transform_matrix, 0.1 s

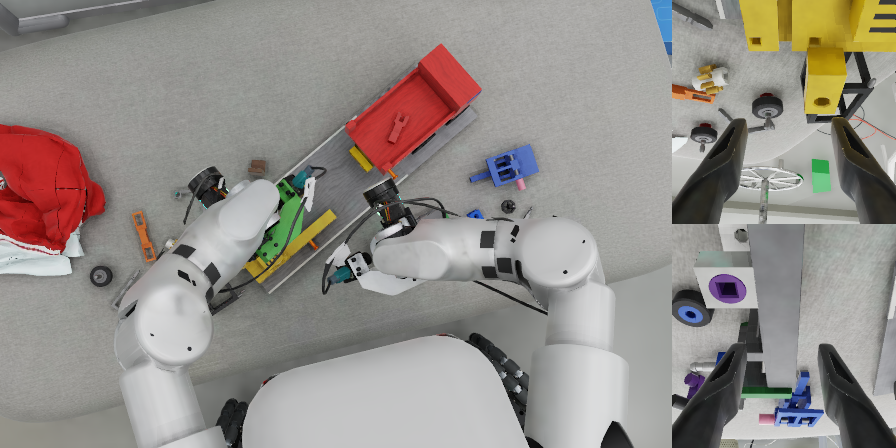R 257 -116 56, 19 -27 -94, 96 26 11, 32. L 287 120 87, -17 34 -93, -88 -47 -1, 38. Camera 204 9 1023, 9 -3 -100, -22 -97 1
right matrix: -0.218 0.958 0.186 0.257 0.926 0.264 -0.271 -0.116 -0.308 0.113 -0.944 0.056; gripper: 0.032
left matrix: 0.438 -0.883 -0.168 0.287 -0.817 -0.469 0.335 0.120 -0.375 -0.009 -0.927 0.087; gripper: 0.038

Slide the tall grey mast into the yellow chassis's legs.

right matrix: -0.219 0.957 0.191 0.257 0.926 0.266 -0.267 -0.117 -0.307 0.119 -0.944 0.052
left matrix: 0.439 -0.883 -0.168 0.287 -0.817 -0.470 0.335 0.120 -0.375 -0.010 -0.927 0.087
